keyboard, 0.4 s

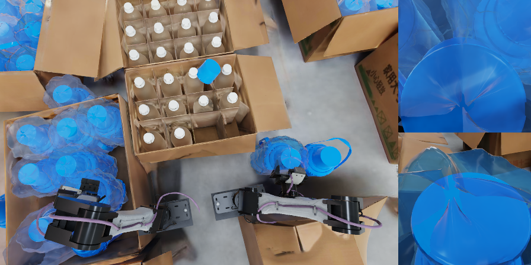R 388 1003 86, 15 29 95, 99 2 -16, 89. L -474 984 -41, -48 87 10, 20 -1 98, 86. Camera 1397, 0 97 22, 100 0 0

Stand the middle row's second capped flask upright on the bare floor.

R> a5 r23 s21 L> d3 r67 l1 x41
